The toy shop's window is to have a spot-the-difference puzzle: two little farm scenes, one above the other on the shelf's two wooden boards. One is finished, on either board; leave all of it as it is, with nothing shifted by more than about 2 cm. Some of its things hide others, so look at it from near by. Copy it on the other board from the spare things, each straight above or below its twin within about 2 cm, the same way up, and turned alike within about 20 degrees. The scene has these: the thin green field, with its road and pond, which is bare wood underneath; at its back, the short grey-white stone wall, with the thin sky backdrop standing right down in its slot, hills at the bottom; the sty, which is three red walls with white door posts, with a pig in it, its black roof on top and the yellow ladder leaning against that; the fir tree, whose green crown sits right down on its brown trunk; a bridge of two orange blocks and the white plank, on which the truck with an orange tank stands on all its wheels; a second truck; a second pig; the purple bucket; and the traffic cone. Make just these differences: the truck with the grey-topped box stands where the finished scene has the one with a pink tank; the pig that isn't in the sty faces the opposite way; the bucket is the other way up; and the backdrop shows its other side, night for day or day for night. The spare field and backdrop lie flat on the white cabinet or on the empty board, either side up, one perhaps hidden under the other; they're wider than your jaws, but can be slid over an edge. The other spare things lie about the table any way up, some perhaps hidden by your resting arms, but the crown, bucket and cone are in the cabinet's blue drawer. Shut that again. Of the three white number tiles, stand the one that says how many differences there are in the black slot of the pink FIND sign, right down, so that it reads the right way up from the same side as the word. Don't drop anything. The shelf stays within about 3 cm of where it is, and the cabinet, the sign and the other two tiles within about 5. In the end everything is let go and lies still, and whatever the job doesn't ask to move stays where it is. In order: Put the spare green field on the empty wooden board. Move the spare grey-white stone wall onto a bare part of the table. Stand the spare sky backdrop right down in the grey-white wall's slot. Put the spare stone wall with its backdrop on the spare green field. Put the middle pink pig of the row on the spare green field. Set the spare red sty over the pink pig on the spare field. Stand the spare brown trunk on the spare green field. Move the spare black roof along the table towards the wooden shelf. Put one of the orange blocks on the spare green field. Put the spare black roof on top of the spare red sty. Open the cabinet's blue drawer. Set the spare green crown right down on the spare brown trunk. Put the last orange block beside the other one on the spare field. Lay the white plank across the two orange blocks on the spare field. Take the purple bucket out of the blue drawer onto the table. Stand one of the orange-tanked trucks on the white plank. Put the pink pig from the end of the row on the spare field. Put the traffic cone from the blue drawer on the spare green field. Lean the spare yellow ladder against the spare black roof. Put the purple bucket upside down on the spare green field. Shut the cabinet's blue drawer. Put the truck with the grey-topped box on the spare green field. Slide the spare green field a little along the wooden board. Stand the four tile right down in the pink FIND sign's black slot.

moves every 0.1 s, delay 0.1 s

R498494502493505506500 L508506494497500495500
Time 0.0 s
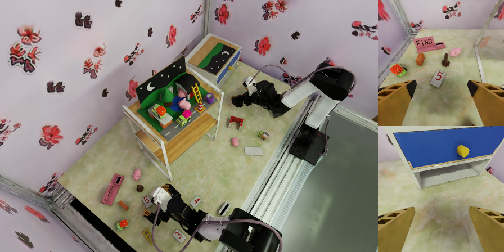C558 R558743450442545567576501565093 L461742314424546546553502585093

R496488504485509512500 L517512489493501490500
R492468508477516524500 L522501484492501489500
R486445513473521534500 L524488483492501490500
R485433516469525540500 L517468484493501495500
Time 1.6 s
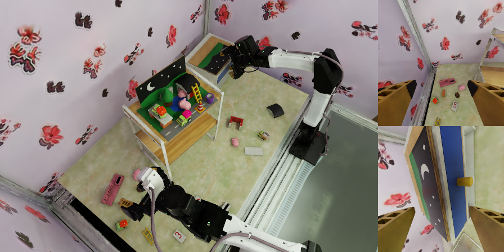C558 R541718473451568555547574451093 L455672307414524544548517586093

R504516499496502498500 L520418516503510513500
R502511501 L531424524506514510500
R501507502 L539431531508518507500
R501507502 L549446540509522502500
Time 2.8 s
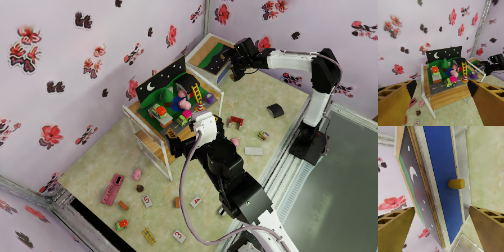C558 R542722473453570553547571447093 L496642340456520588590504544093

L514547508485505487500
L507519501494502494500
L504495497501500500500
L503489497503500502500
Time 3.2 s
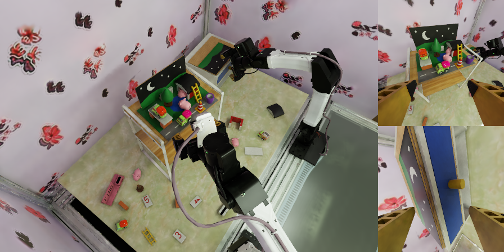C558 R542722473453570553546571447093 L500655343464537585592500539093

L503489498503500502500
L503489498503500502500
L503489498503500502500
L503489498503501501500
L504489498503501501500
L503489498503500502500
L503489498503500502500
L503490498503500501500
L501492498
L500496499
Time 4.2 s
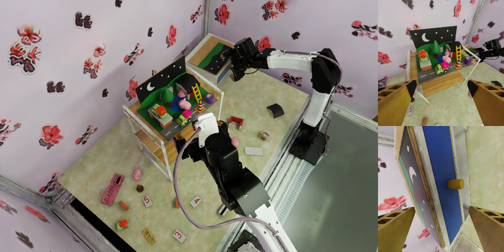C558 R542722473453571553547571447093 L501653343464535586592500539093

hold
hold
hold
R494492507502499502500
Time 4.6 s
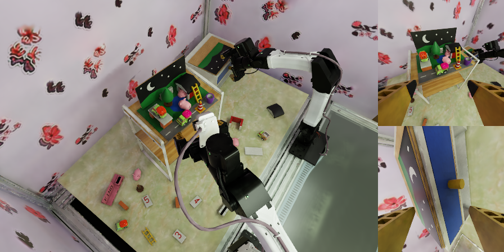C558 R542722473453571553547571447093 L501652342463534586592500539093

R489486514504499504500
R486491519504499504500
R483499522504499504500
R489519514501499500500
R495530507499499497500
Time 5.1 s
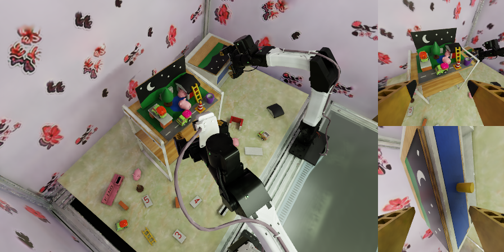C558 R540722477452569554545572447093 L501652342463534587592499539093

R496523504
R496517503
R495513503
R496513503
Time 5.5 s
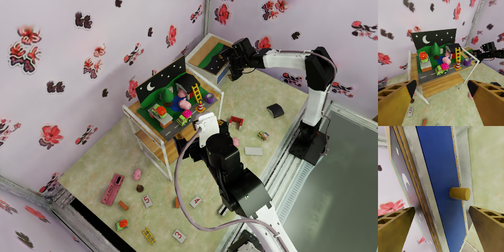C558 R540726477453571553546571446093 L501652342463534587592500539093

R498506501503498501500
R500499500504498502500
R504501497503498501500
R509501493
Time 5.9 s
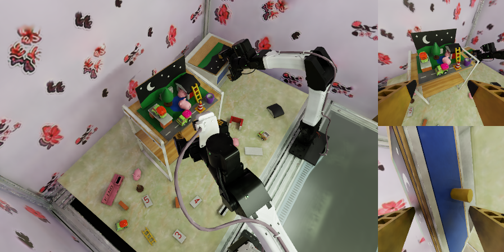C558 R540727478452569554544573448093 L501652342463534587592500539093

R513502490
R516501489
R516503489
R515504490
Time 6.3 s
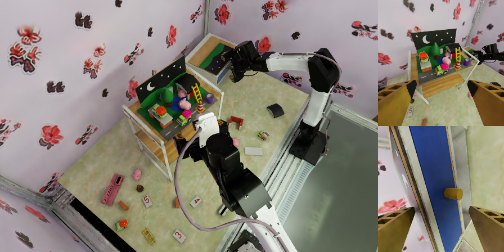C558 R543727475451568555544574448093 L501652342463534587592500539093

R511504492
R510505493
R510505493
R511505492
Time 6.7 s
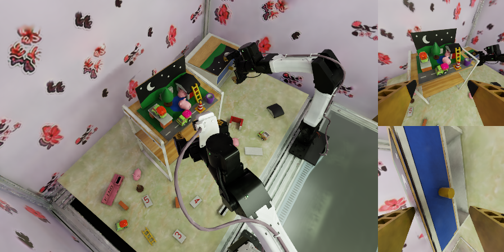C558 R546727474450567555543574449093 L501652342463534587592499539093

R510505493
R509508493499499497500
R509510493499499497500
R508510493499499496500
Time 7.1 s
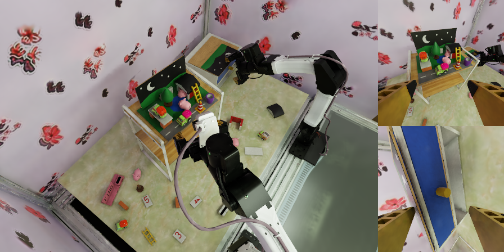C558 R547727473450567555543575449093 L501652342463534587592499539093

R507510494499499496500
R507510494498499496500
R506510494498499496500
R506510494498499496500
R506511494499499496500
R500500500500500500500
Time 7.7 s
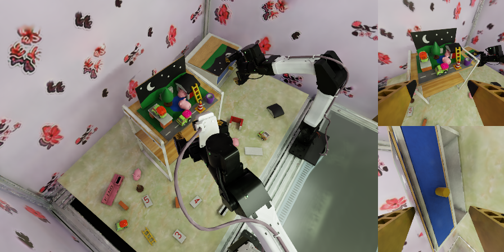C558 R548727472449566555543575449093 L501652342463534587592499539093

R500500500
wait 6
R501500500
R502501499
R504501498
R505501496
R505501497
R505502497
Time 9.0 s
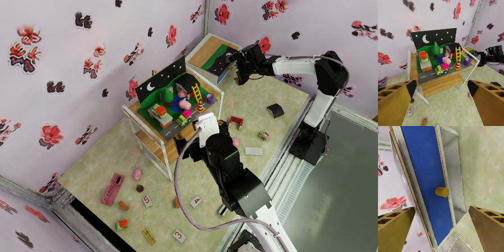C558 R548727472449566555543575450093 L501652342463534587592499539093

R504501498
R503501498
R503502498
R503502498
R503502498
R502501499
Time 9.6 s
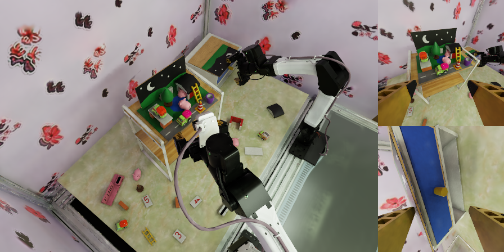C558 R549727471449566555543575450093 L501652342463534587592499539093

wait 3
R499502499498501498500
R496504499496501496500
R493500501496501496500
R489496505498501497500
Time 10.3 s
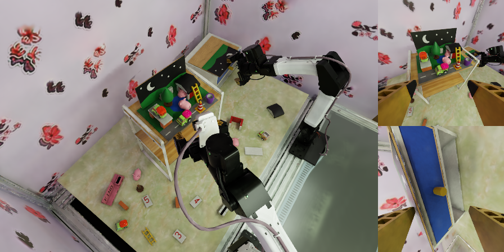C558 R549727471450567555543574448093 L501652342463534587592499539093

R483497509
R477497514
R474497517502501500500
R472496516504501501500
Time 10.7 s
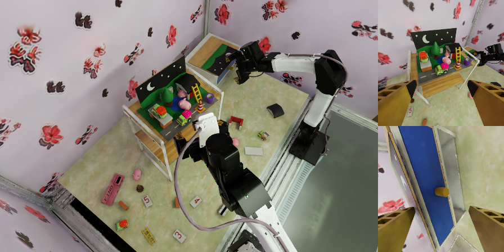C558 R547726473452570553544571445093 L501652342463534587592499539093

R476501511503501500500
R481507508502500500500
R485508506
R487509505501500499500
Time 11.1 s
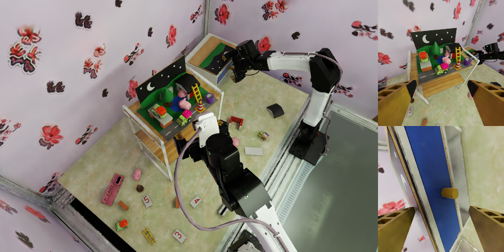C558 R544726475452570553544572445093 L501652342463534587592499539093

R490505505503499501500
R494501506505498503500
R494502505505498503500
R492501503504497502500
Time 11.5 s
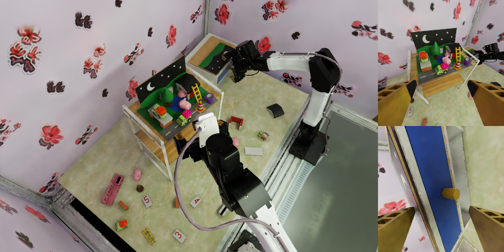C558 R544727476451568554542573446093 L501652342463534587592499539093

R493501502503497500500
R493501502502497500500
R494501502503498500500
R493501502503498500500
R494501502502498500500
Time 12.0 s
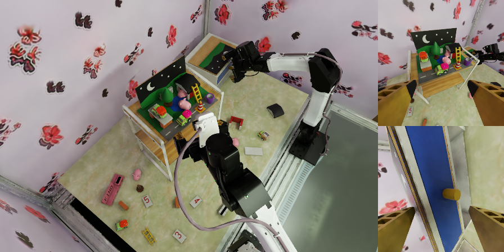C558 R543727476451567555542574447093 L501652342463534587592499539093

R494501502
R494501502
R495501502
R496500501
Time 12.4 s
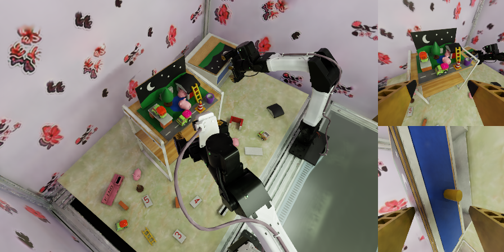C558 R543727476450566556543575449093 L501652342463534587592499539093

R498500501
hold
hold
hold
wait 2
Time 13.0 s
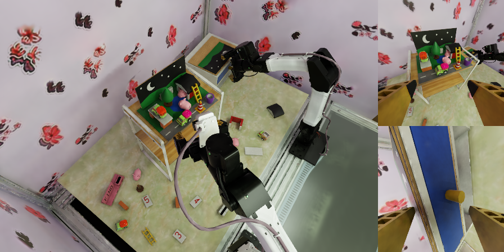C558 R542727477450566556542575450093 L501652342463534587592499539093

hold
hold
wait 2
R502500498
R503501497
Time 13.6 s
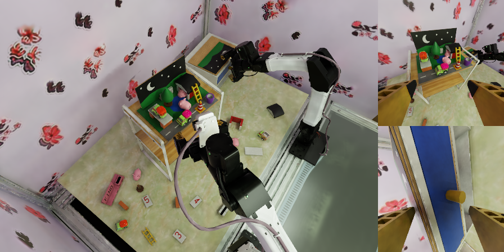C558 R542727477450566556543575450093 L501652342463534587592499539093

R505501496
R508501494
R510502492
R512502490
R512502489
R514502488
R515501487
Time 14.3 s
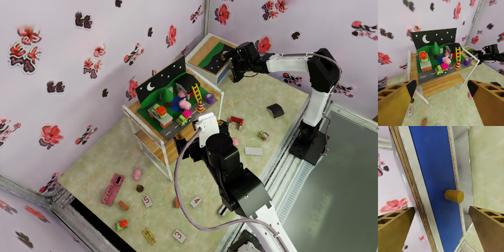C558 R543727476449565556542576450093 L501652342463534587592499539093

R514501488
R513503489
R513503491
R512503491
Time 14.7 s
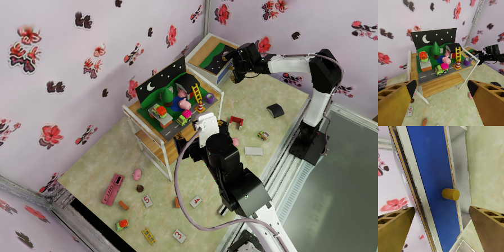C558 R544727475449565556542576450093 L501652342463534587592499539093

R512502491
R511503492
R511502492
R511502492
R511502492
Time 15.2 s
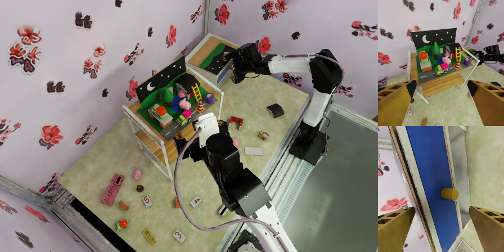C558 R544727475449565556542576450093 L501652342463534587592499539093

R500500500500500500500
R500500500
hold
hold
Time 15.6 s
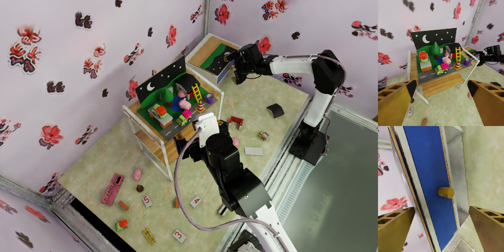C558 R545727474449565556542576450093 L501652342463534587592499539093

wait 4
R500501500
R501501500
R503501498
R505501496
R508500495
R510500494
R510499494
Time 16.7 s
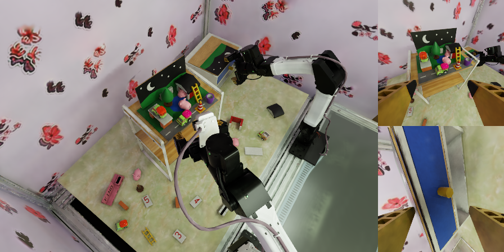C558 R546727473448564557541577451093 L501652342463534587592499539093

R511501494
R509501495
R509501496
R506500498
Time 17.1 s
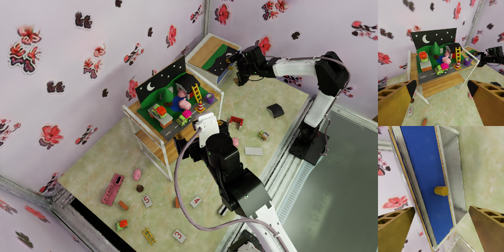C558 R548727471448564557541577451093 L501652342463534587592499539093

R506500498
R505500499
R505500499
R505500499
R505500499
R500500500500500500500
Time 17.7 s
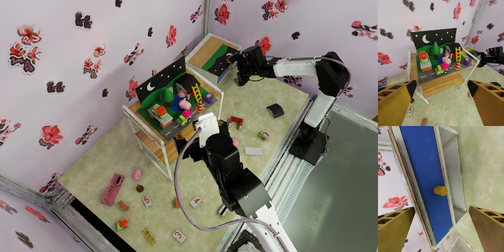C558 R548727471448564556541577451093 L501652342463534587592499539093

R500500500
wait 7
R501501499
R503501498
R504501497
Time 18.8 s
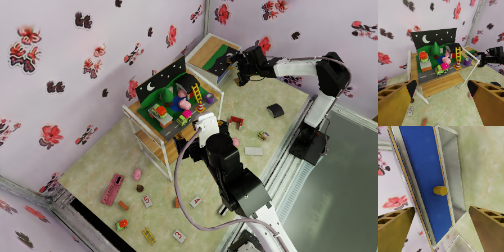C558 R549727471448564556541577451093 L501652342463534587592499539093

R505501497
R505500497
R504500498
R502497499
